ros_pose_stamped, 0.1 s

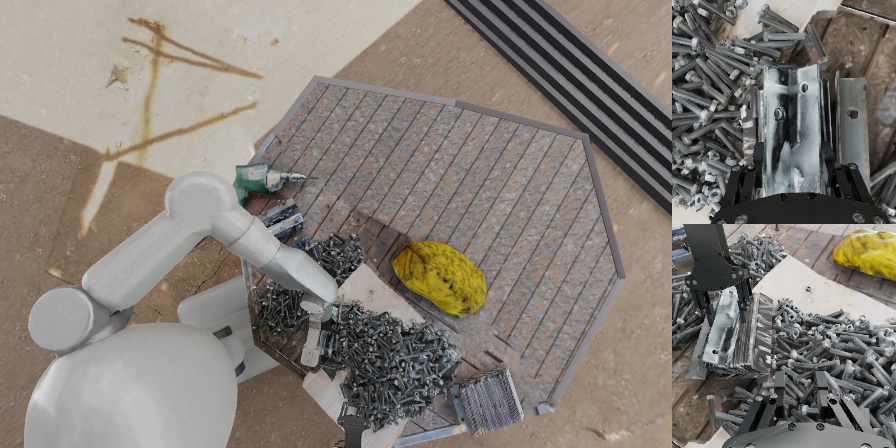R 369 -247 174, 43 77 -47, 87 -48 1, 24. L 354 -67 86, -14 -59 -80, -84 50 -22, 44. Camera 474 155 970, 4 11 -99, 93 -38 0
right_pose: {position: {x: 0.3688, y: -0.2468, z: 0.1737}, orientation: {x: -0.737, y: -0.436, z: -0.446, w: 0.260}}
right_gripper: {position: 0.0238}
left_pose: {position: {x: 0.3543, y: -0.0667, z: 0.0864}, orientation: {x: 0.439, y: -0.840, z: 0.240, w: 0.210}}
left_gripper: {position: 0.0444}

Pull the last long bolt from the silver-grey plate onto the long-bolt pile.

right_pose: {position: {x: 0.3694, y: -0.2474, z: 0.1746}, orientation: {x: -0.738, y: -0.436, z: -0.446, w: 0.259}}
right_gripper: {position: 0.0240}
left_pose: {position: {x: 0.3545, y: -0.0687, z: 0.0792}, orientation: {x: 0.438, y: -0.841, z: 0.239, w: 0.208}}
left_gripper: {position: 0.0000}
